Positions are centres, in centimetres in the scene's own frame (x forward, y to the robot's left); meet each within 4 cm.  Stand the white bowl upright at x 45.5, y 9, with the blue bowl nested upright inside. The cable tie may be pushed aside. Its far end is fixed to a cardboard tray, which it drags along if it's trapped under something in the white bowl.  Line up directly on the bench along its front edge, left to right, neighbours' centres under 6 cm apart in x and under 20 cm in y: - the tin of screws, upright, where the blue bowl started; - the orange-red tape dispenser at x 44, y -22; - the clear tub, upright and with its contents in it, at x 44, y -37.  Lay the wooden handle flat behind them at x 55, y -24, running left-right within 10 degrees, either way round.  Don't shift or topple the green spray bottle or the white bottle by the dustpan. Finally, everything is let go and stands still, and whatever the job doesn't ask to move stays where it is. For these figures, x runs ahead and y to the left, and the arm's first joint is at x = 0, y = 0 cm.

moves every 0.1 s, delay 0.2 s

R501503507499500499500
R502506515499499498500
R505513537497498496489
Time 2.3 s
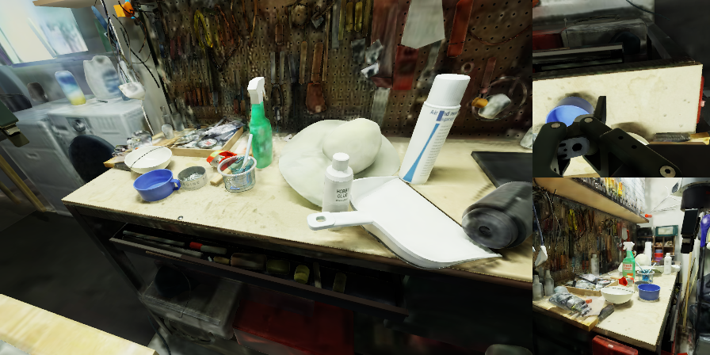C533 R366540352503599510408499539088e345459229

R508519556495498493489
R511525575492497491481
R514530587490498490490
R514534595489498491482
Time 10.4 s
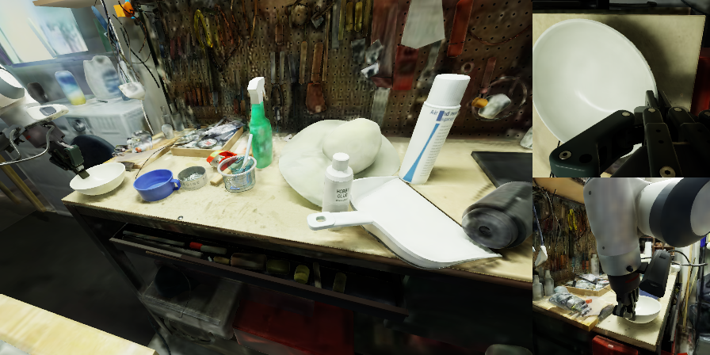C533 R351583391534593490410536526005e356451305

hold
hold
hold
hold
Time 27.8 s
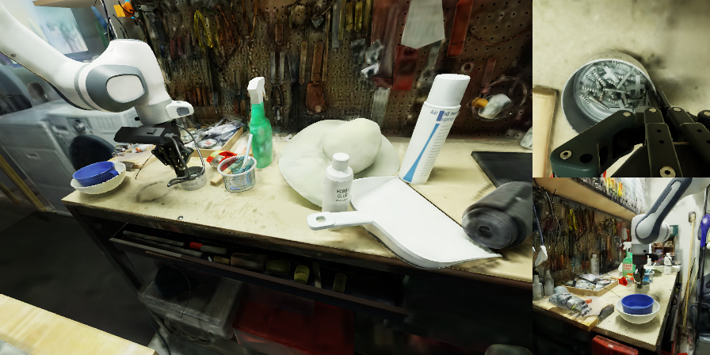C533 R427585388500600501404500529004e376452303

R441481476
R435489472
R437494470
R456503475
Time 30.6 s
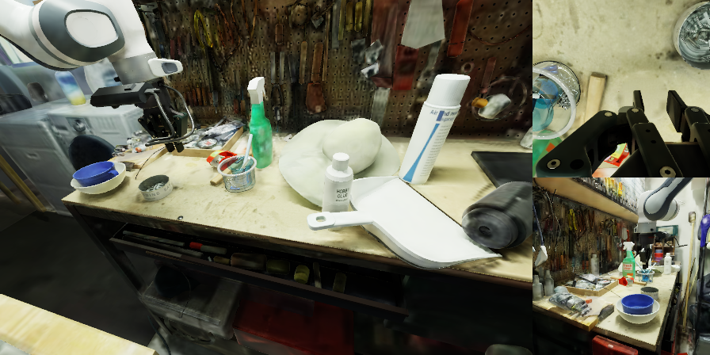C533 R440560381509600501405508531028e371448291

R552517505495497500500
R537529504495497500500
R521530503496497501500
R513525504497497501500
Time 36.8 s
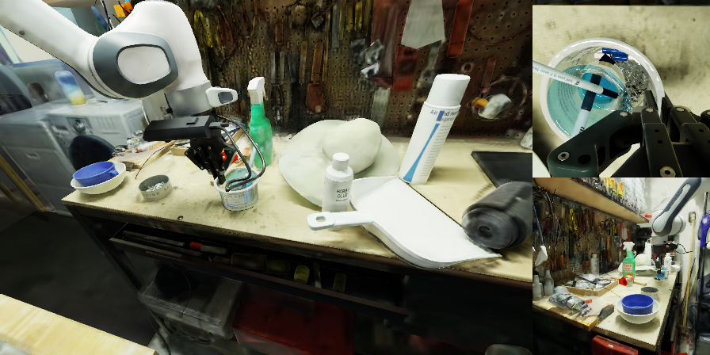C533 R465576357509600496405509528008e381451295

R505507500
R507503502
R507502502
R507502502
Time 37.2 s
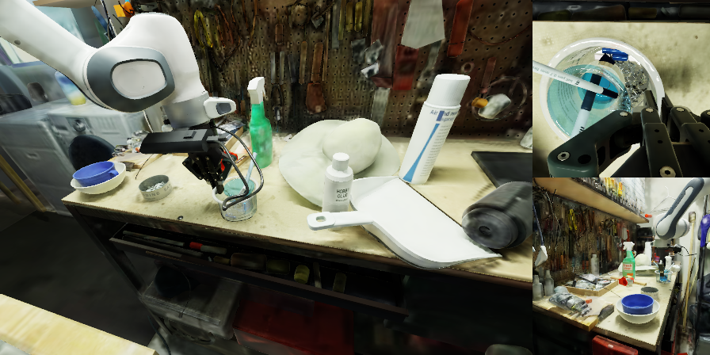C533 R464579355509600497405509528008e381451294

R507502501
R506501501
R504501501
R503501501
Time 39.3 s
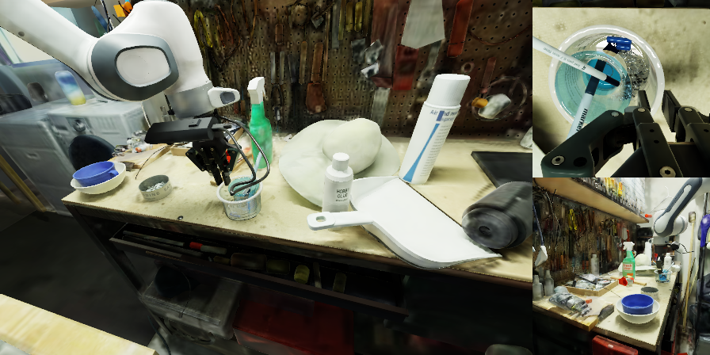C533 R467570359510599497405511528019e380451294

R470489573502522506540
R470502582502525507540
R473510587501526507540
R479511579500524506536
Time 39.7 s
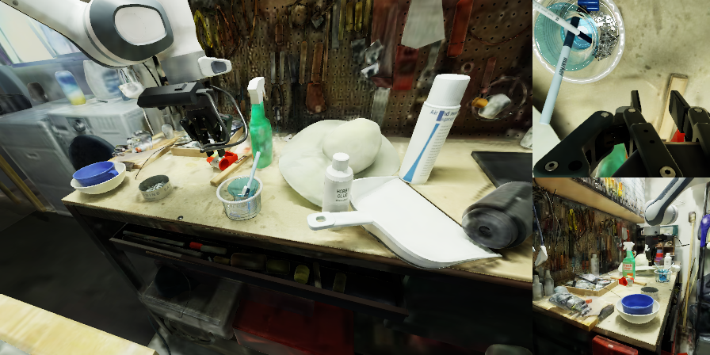C533 R461562375508600500409507541037e379451297

R484509570500522506526
R490504550500517505517
R494499535500514504507
R497495518499510503500
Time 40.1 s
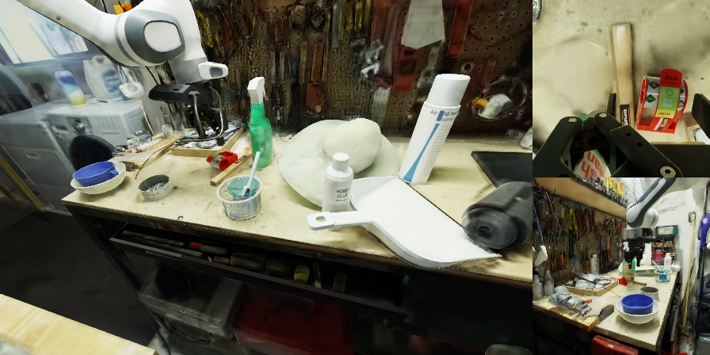C533 R454567399503600500419502558075e383458310

R498493507499507502500
R497492502499505502500
R495492499500505502500
R495492498500505502500
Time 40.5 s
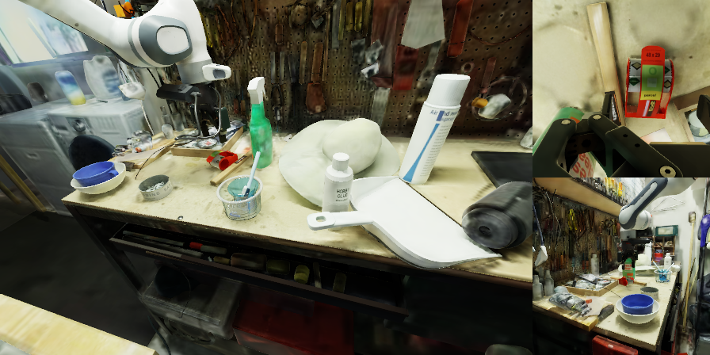C533 R454568406502600500423501563078e385462315

R495492498499504502500
R495492498499503502500
R496494498
R497496498
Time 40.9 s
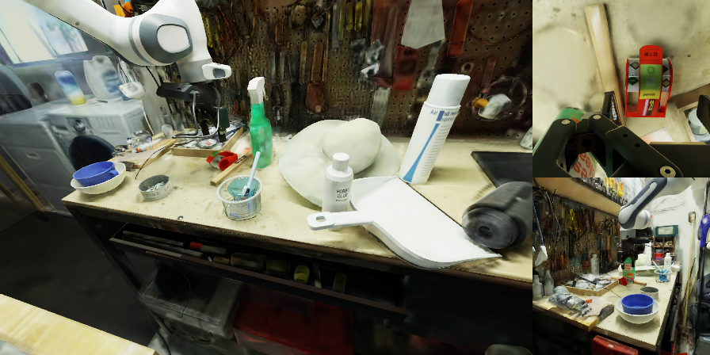C533 R453568406501600500424501565078e385462315

R499498497
R499498497
R499499497
R499499498
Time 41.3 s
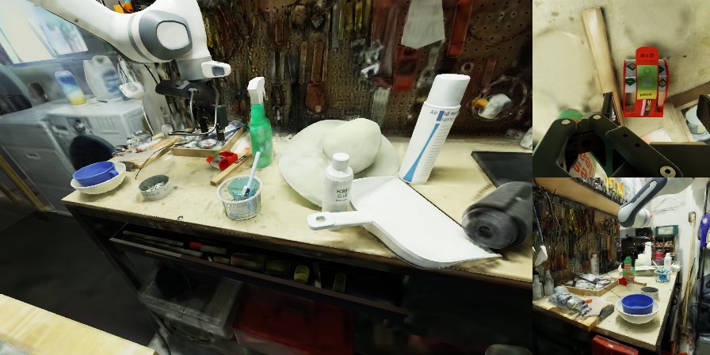C533 R453566406500600499425501566078e385462315

R498500499
R498501499
R499501498
R499501498
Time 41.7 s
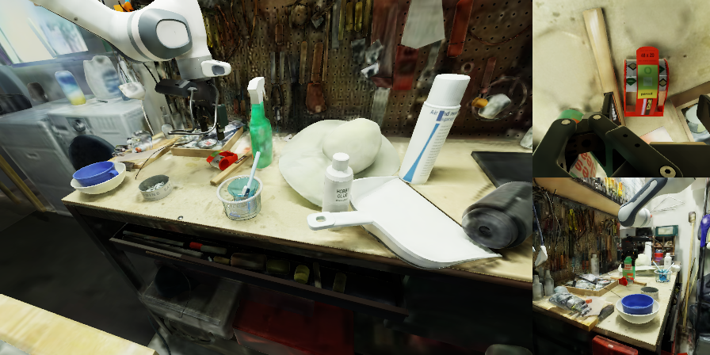C533 R453566406500600499425500566078e385461315

hold
hold
hold
hold
hold
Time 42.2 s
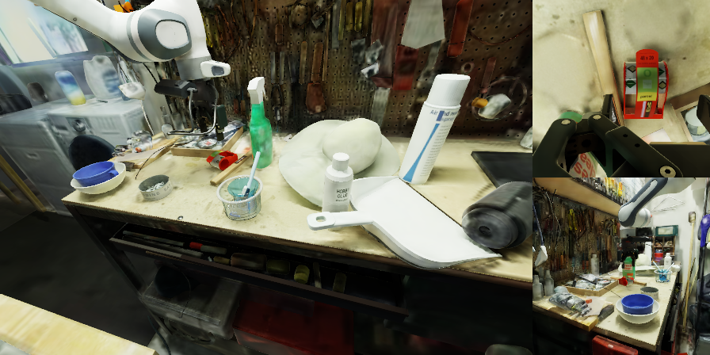C533 R452566405500600499425500566078e385461315

hold
R501509501
R501517502501498500500
R502535503501497499500
R503551505501496499500
R504555506501497499500
R504553507
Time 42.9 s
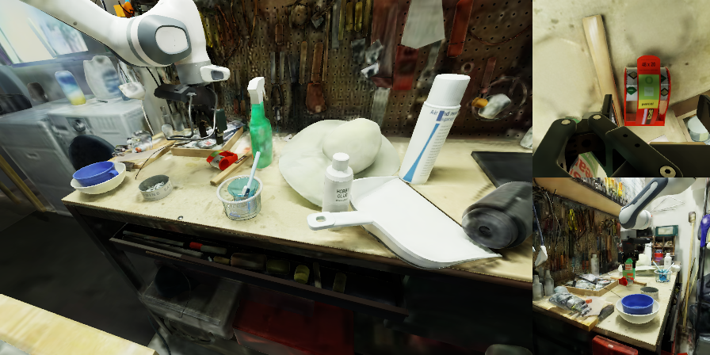C533 R452570404500600499425500566078e385462315

R505541508
R505529508
R505517508
R505510508
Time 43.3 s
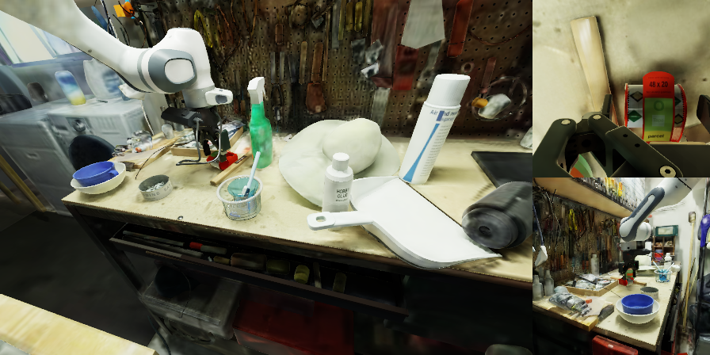C533 R451584404500600498424501565078e387465319

R505506508
R504505507
R504505507
R504505507
R504505506
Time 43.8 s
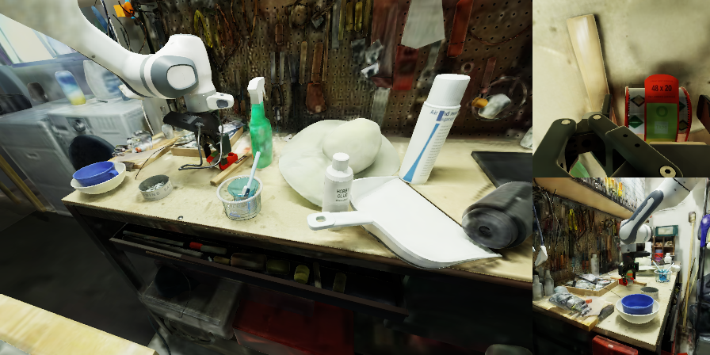C533 R452586404500600499424501565078e388466320

R503505505
R503503504
R502501503
R502499503
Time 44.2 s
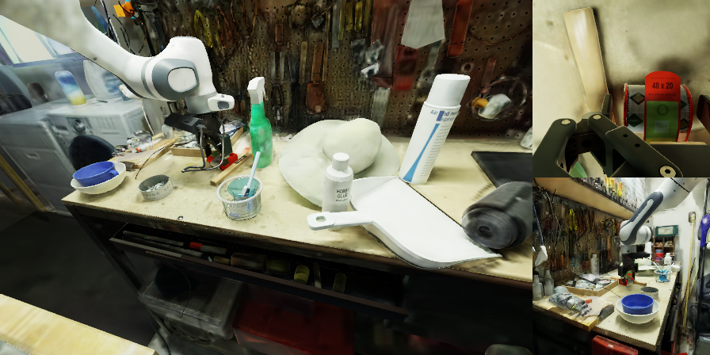C533 R452588405500600500423501564078e388467320

R501498502
hold
hold
hold
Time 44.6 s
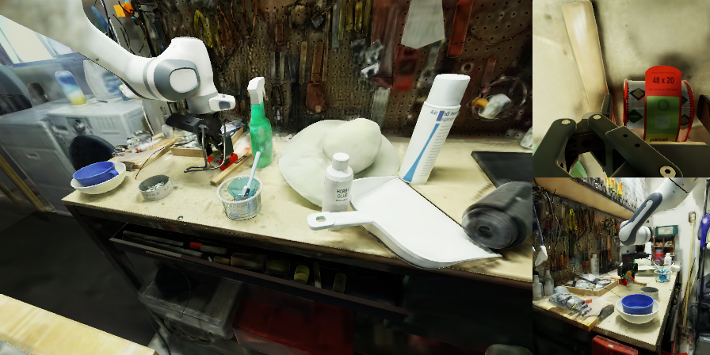C533 R453587406501600500423500564078e389468321

hold
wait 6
R499500499500500501460
R499499499500500501460
R500499499500500500460
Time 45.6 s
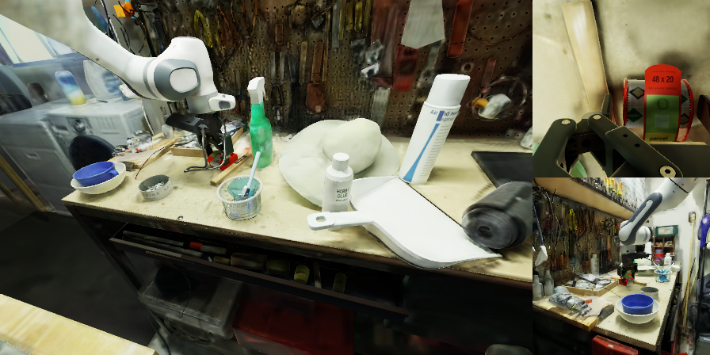C533 R453587406500600500423500564075e389468321

R500499499500500500460
R500499500500500500460
R500499500500500500460
R500492500500500500460
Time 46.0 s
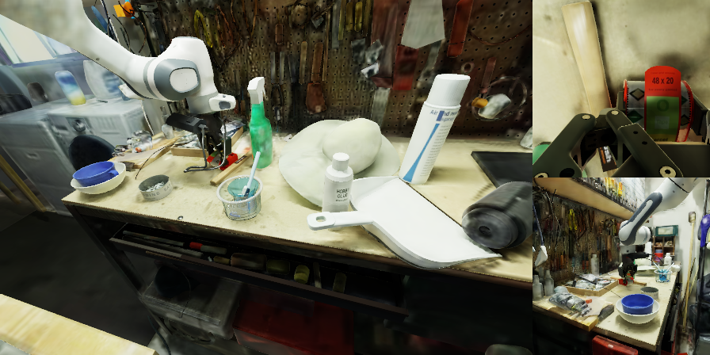C533 R453587406500600500423500564056e389468321

R500485500
R499470496
R498458492500499500490
R492461473500497500490
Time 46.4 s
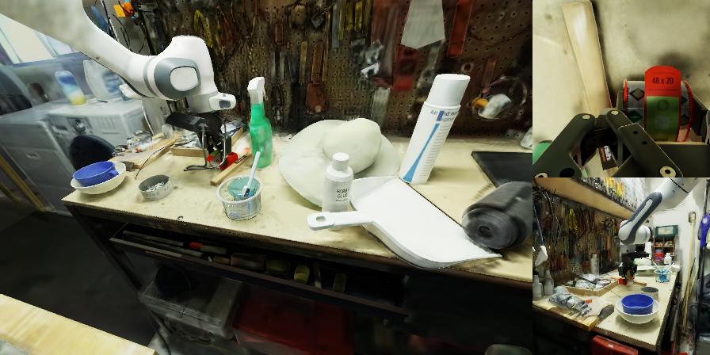C533 R453586406500600500423500564056e389467320

R487470456500496499490
R480485434500494499490
R474496417500493499490
R472500408501492498490
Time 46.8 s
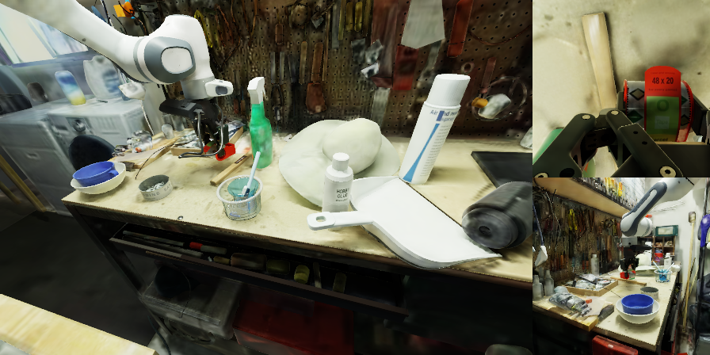C533 R451577399498600499421499562056e385461313

R471501405501492497490
R473504414502493496490
R475508424502493496490
R481518446502495496490
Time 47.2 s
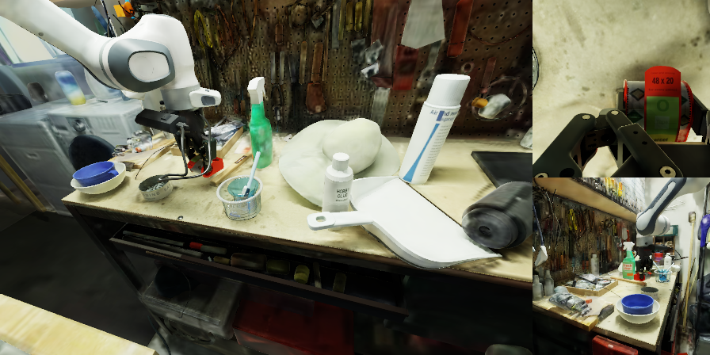C533 R445578378496600498418498557056e380453302

R487526464502496496490
R493525480502497496490
R498520489502498496490
R501512494502499496490
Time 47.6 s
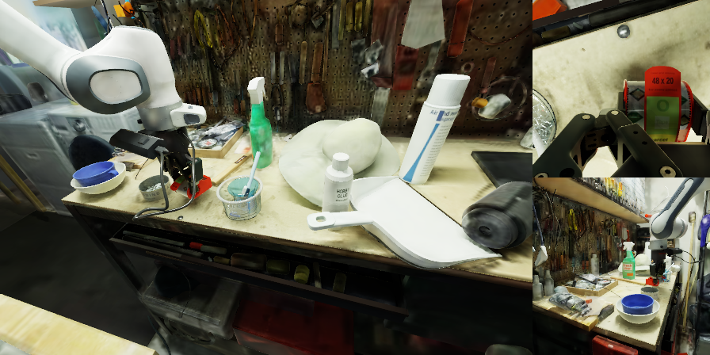C533 R440583363497600498416498553056e376449294

R503507497501499496490
R504504497501499497490
R504502498501499497490
R504502498501499497490
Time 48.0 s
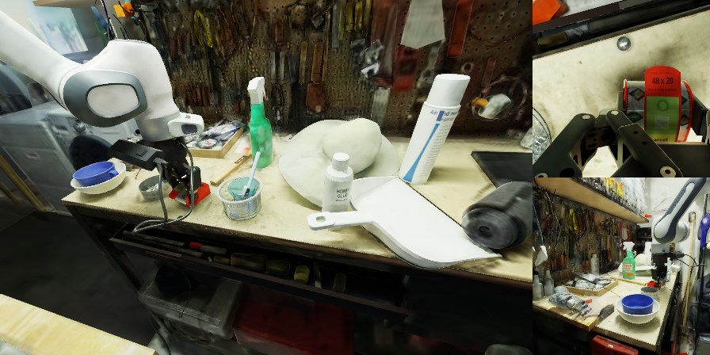C533 R439587362497600499415498553056e376450294

R504502498501499497490
R503502497501499497490
R502502497
R500501498
